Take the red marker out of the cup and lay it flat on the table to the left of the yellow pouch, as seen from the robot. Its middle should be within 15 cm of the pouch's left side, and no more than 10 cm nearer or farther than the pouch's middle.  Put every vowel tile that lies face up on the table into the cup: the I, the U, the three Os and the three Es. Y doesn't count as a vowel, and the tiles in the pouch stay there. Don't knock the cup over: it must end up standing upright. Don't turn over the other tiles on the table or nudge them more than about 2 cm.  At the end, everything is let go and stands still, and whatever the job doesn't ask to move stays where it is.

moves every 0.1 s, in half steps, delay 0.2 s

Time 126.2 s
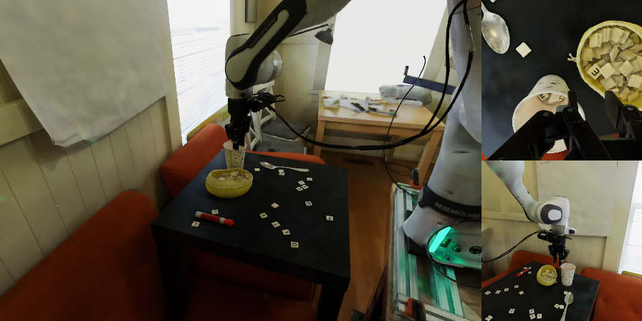C528 R497597457500600499451499413034e579470396

R558508408504488501500
R558508410504488501500
R558508410504488501500
R558508410504488499500
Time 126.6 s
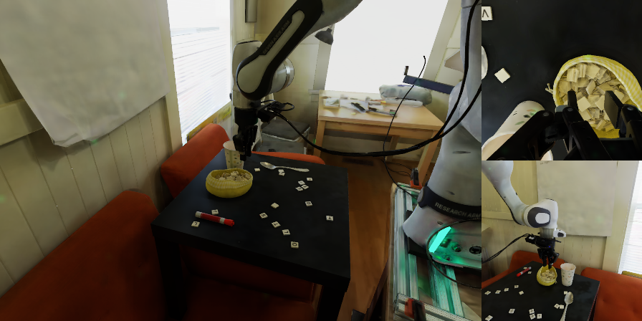C528 R503601444500600499457499410034e583466392

R556508409504488499500
R554508409502490500500
R552508411502490500500
R552508413504490501500
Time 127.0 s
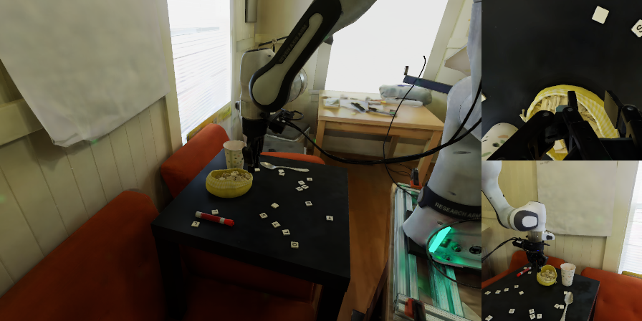C528 R509604430501600499464499407034e588463388

R552508413504492501500
R552508413504492501500
R552508413504492501500
R550508412504492501500
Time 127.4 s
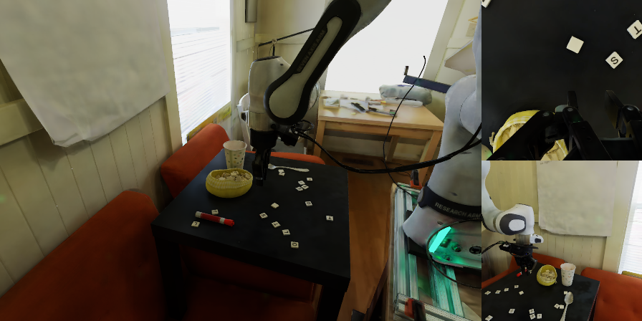C528 R515608417501600499471499404034e591461384

R550508412504490501500
R548508412502490502500
R547508414502492502500
R547508416502492502500
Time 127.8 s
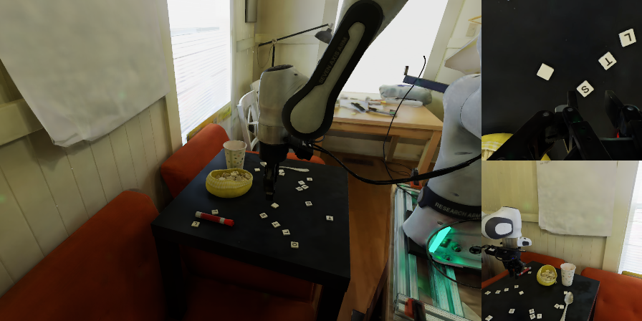C528 R521612404501600499477499403034e593459381

R545508414502492500500
R545510414502492500500
R543512417502492502500
R533506442
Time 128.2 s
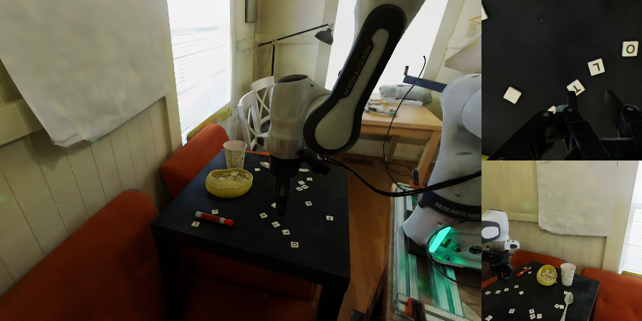C528 R527615391501600499483499401034e595459378

R527510454
R522512463
R519516465
R517518466
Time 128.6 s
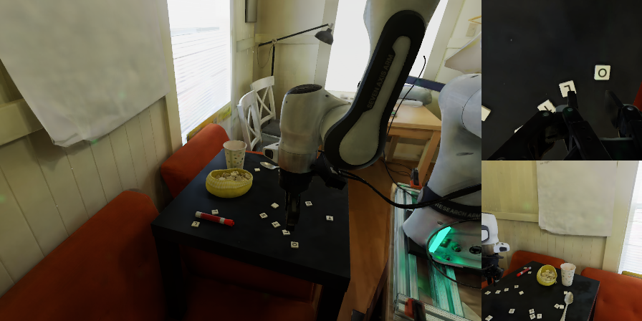C528 R531618381501600499488499401034e595459376

R512516475
R509518483
R504520488
R503522490
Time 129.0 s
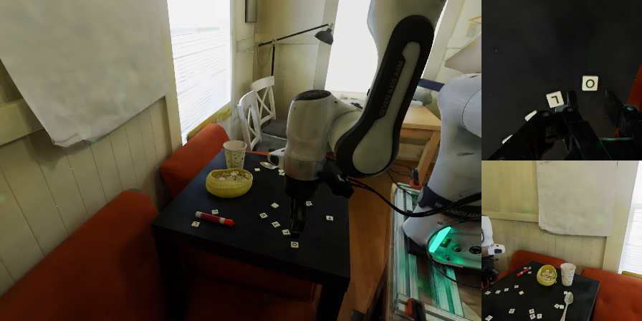C528 R534620377500600499488499401034e594459375

R503524490
R503524490
R503524490
R501518492
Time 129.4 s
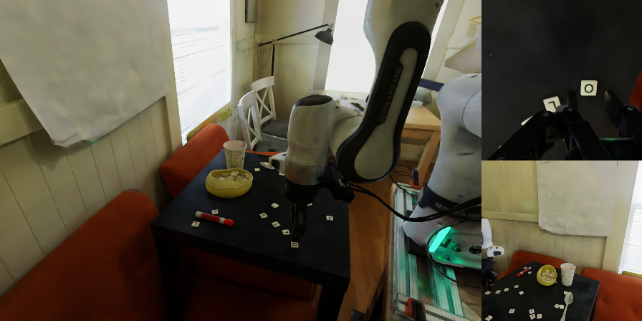C528 R534622376500600499487499401034e591460375

R499514494
R499508494
R497504495
R497502495
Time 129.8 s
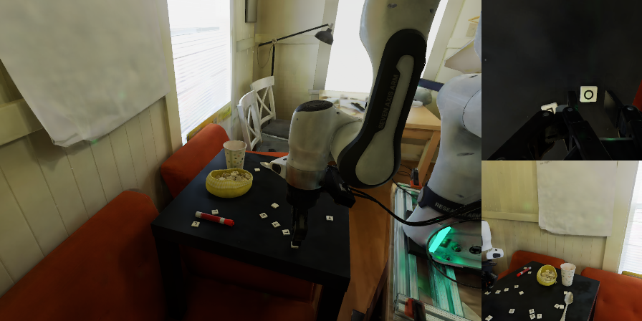C528 R535624376500600499487499401034e589461375

R497502495
R497502495
R496502499
R496502501
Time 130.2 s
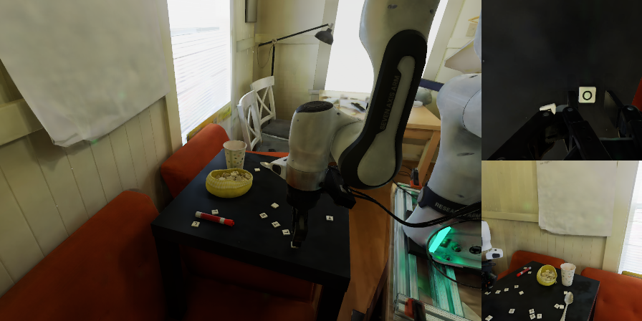C528 R535625375500600499487499401034e588461375

R495502503
R497502504
hold
hold
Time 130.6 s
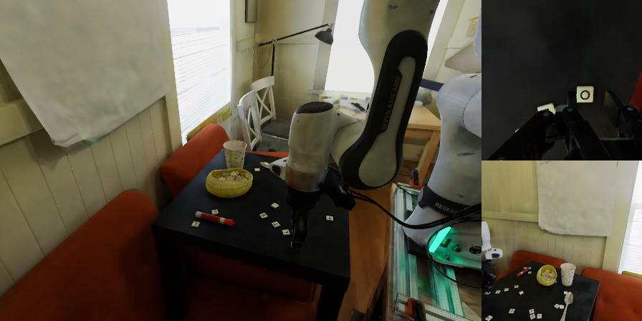C528 R534625375500600500486500401034e588461375

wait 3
R502510500
R502520500
R502520500
R502518500
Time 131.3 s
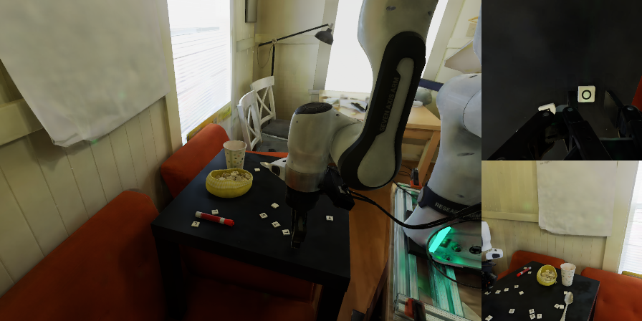C528 R534625375500600500486500401034e587462375

R500510500
R498504500
hold
hold
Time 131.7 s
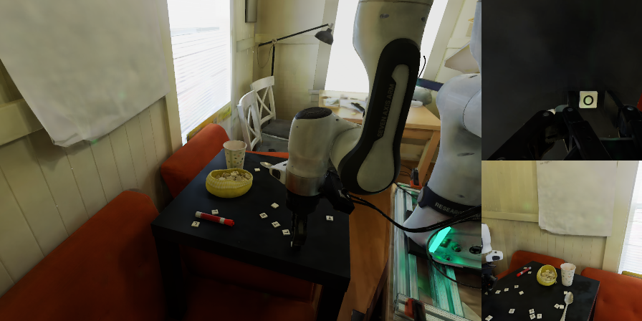C528 R535628375500600500486500401034e584463375

hold
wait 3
R502500500502500500466
R502500500502500500466
R502500500500500500469
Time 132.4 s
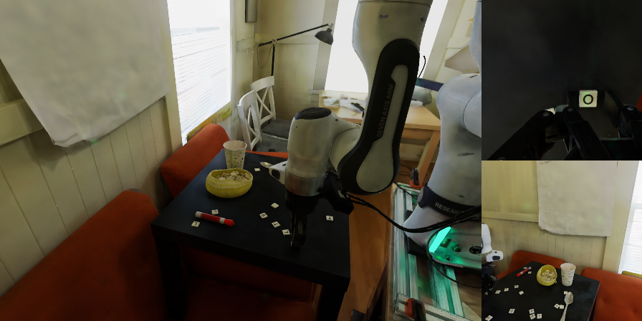C528 R534628375500600500486500401033e584463375

R502500498500500500479
R502500500500502500490
hold
hold
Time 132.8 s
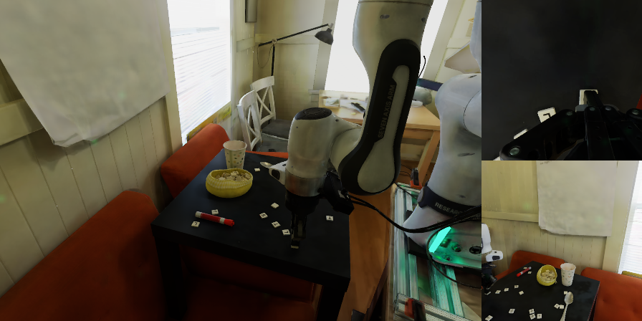C528 R534628375500600500486500401000e584463374

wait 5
R502478502
R499454504
R490440525
R485430546
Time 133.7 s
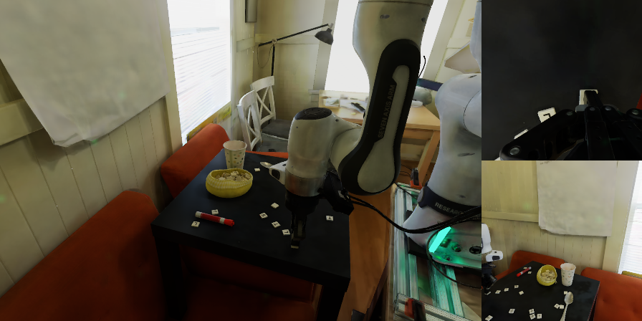C528 R534627375500600500486500401000e585463374

R482434568
R475442583
R472452589499496496500
R469458586499494496500
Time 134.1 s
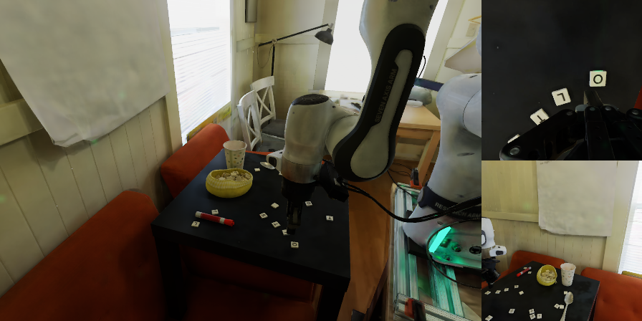C528 R531621381498600501484501401000e591460376

R467462584499494494500
R465462582497496495500
R465462582497496495500
R465462582497496495500
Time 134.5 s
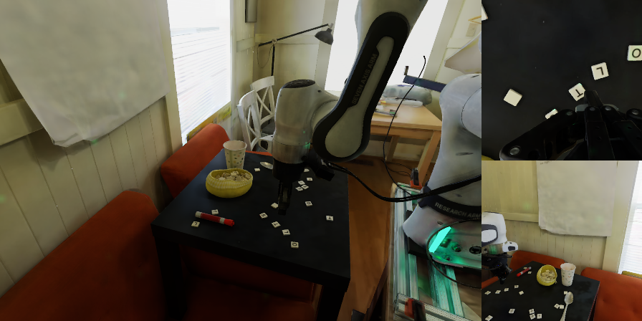C528 R526616394498600502484501401000e594459379

R466464580497496495500
R464466579497494495500
R464468579497494495500
R462470579495496493500
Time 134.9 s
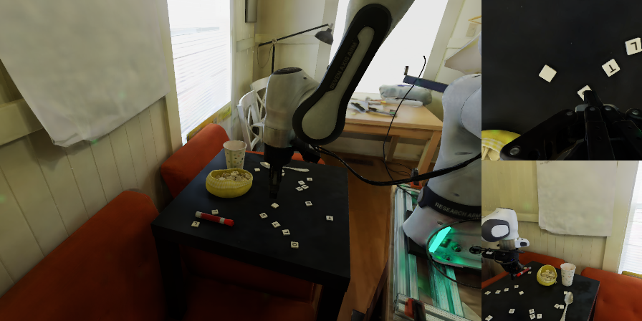C528 R521611407498600502484502401000e594459381

R462474579495496493500
R460474581495496495500
R460476581495496495500
R460476581495494495500
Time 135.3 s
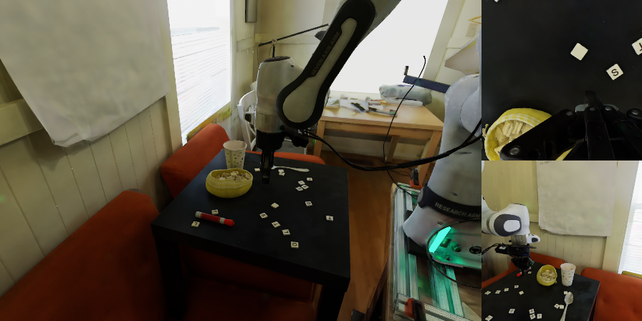C528 R517607419498600503484502401000e593460384

R460476579495494495500
R458476579495494495500
R458476579493496495500
R456476578493496495500
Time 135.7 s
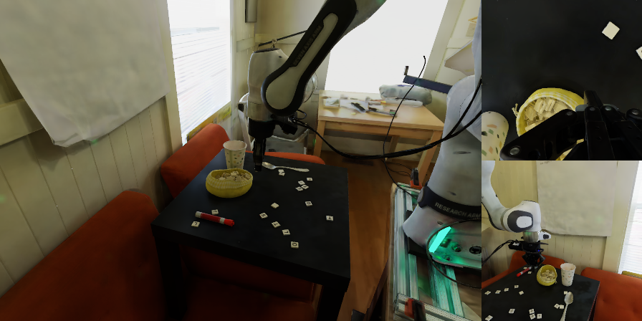C528 R511603432498600503484503401000e591461387

R456476580493496495500
R456476580493494495500
R456478578492494497500
R454478578492494497500
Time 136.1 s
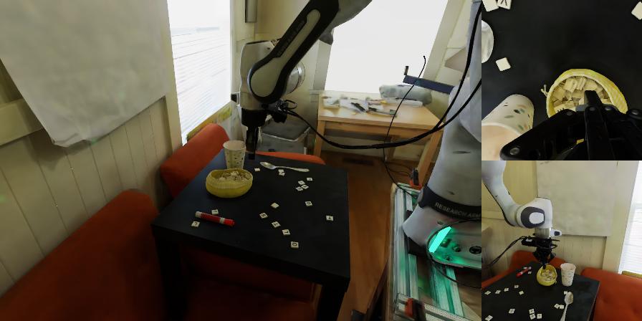C528 R506599444499600503484503401000e587464391

R454482578492494497500
R454486578492494497500
R461492555492494497500
R465498547492496497500
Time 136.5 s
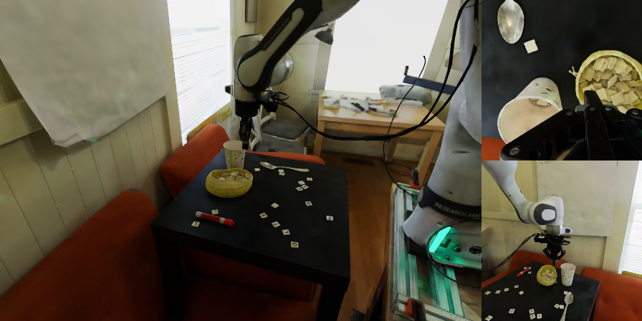C528 R501596457499600503484503401000e583467395

R468502540492496497500
R468502538492494497500
R473500532492494499500
R476500527492494499500
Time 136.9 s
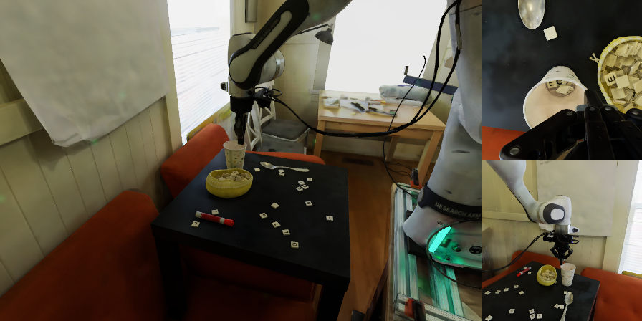C528 R498596465500600503484503401000e579471398

R479500521492494499500
R482500515492494499500
R482500513492494499500
R484500512492494499500
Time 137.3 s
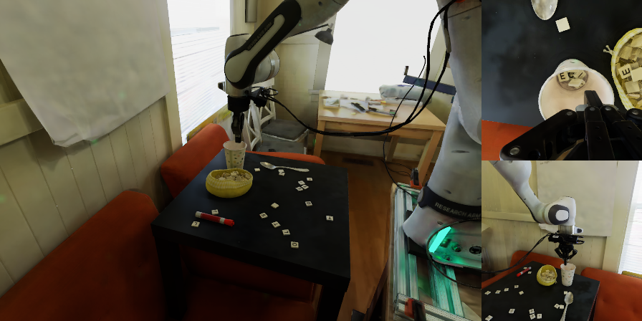C528 R495597470500600504484504401000e576474401

R484498512492496499500
R484498510492496499500
R487496504492496499500
R490496499492494499500
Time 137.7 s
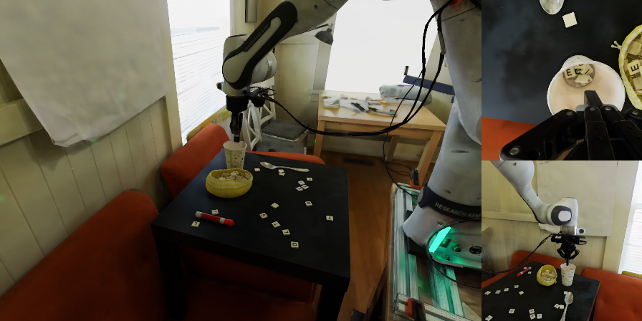C528 R494597473500600504484504401000e575476402

R491496495492494499500
R493494493492494499500
R493494491492494499500e502504512
R493494491490494499500
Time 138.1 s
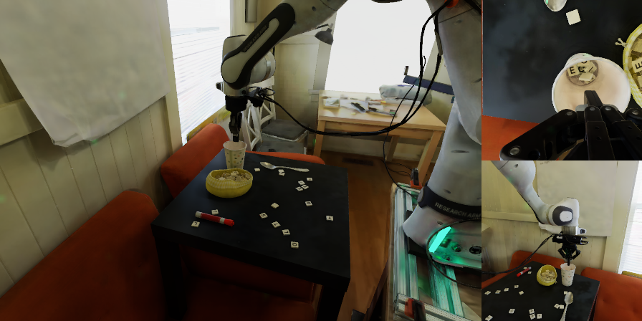C528 R493598474500600504484504401000e574477403

R493494493492496499500
R494498497
R494500497
R497502495
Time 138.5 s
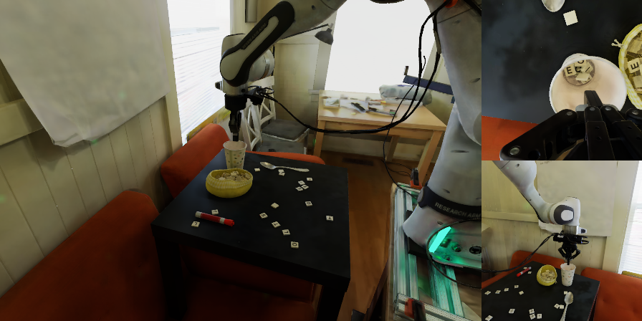C528 R493597474501600501486501401000e574477404

R499502496
hold
hold
hold
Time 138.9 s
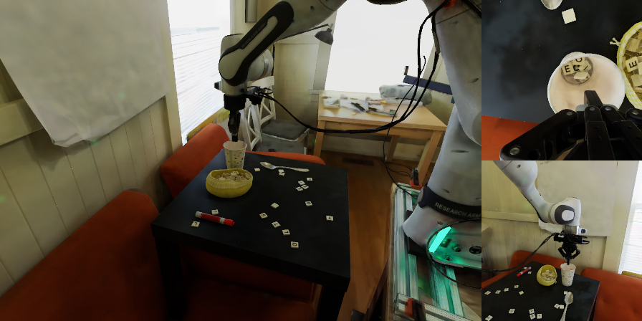C528 R492597473501600500486500401000e574477405

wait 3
R509486483500500500534
R515474466500500500534
R527476441500500500531
R540480419500500500521
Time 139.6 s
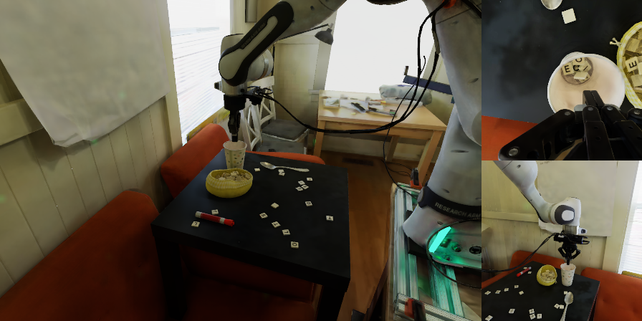C528 R492597473501600500486500401008e574477404

R551490403502502500511
R554498397
R554506399506504503500
R555510403506504503500
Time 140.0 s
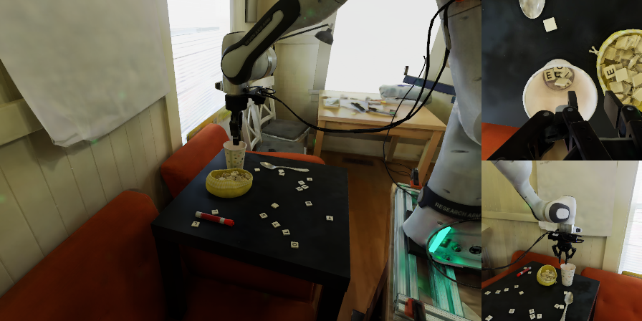C528 R495596464502600498488498401034e577473401

R556514407506504503500
R556514411508502503500
R556514411508502503500
R556512411508502503500
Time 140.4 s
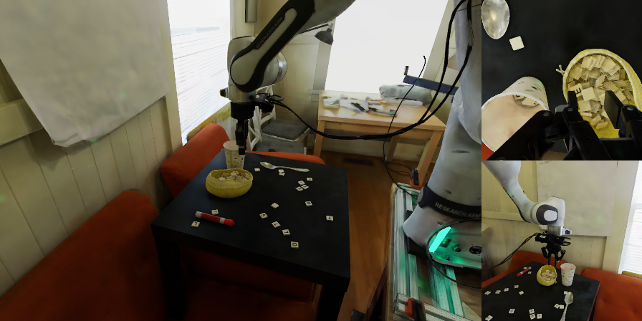C528 R500599450502600497487497401034e582468396

R554512411508502503500
R554510413508502503500
R554512413508502503500
R554512413507502505500
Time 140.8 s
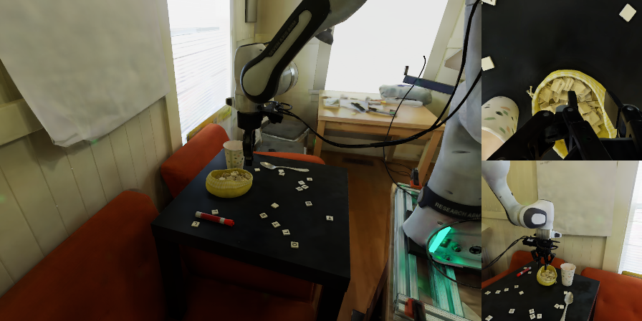C528 R506602437502600497487497401034e585465391

R552512413507502505500
R551512415507502505500
R551510415507504505500
R551510415507504505500
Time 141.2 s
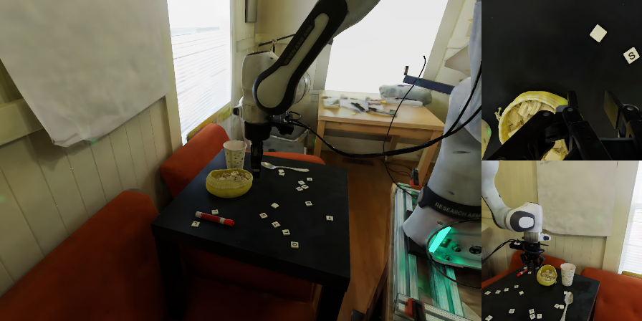C528 R512606425503600497487497401034e589462387

R549510414507502505500
R549510414507502505500
R549510416505502507500
R549510416505502507500
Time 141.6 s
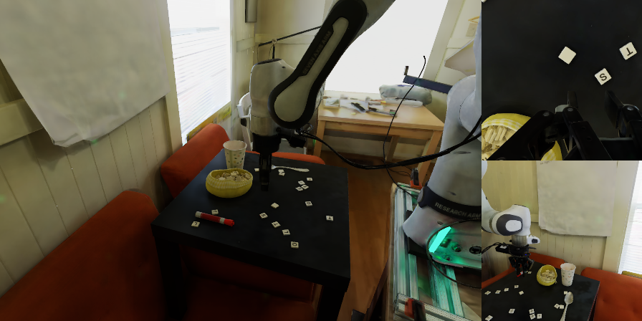C528 R517609412503600498487498401034e592460384

R549512416505502507500
R547512416505502507500
R547512416505502507500
R547510416505502507500
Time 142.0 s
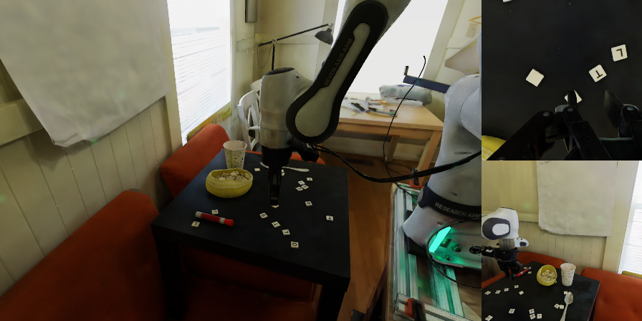C528 R523613400503600498487498401034e594459381

R547512418505502507500
R544512422505502507500
R535506445505502507500
R529512456503502507500
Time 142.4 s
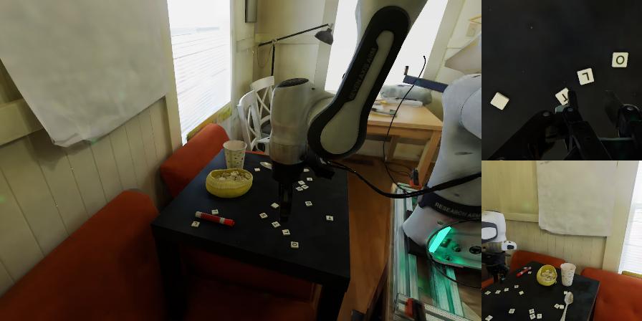C528 R529616387503600498487499401034e594459378

R523514465503502507500
R521518469503502507500
R519520468503502507500
R514518476503502507500
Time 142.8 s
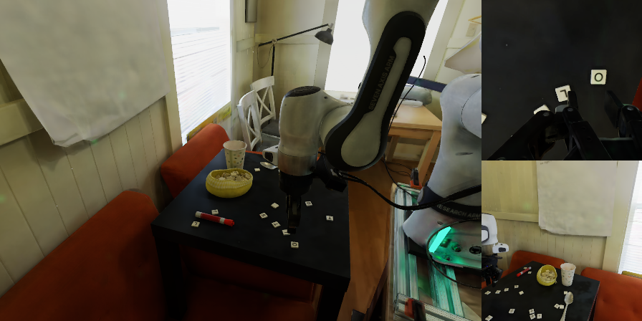C528 R532619380503600499487499401034e594459376

R511520481
R508520487
R507522491
R507522493
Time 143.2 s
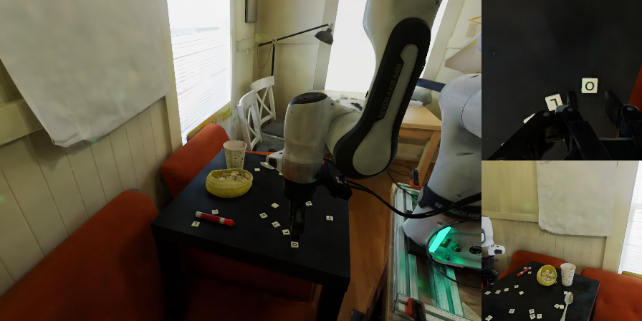C528 R534621377502600500487500401034e592460375

R507524493
R507522495
R505516497
R504510499
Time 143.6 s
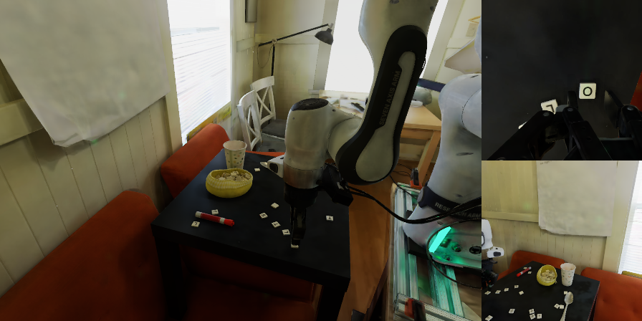C528 R534624376502600500487500401034e589461375

R502504500
hold
hold
hold
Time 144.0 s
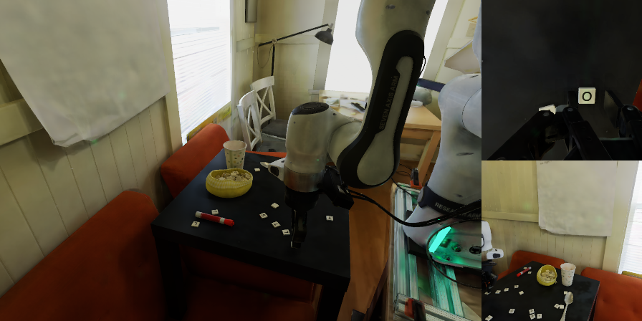C528 R535625375502600500487500401034e587462376

hold
R506502499
R506502499
hold
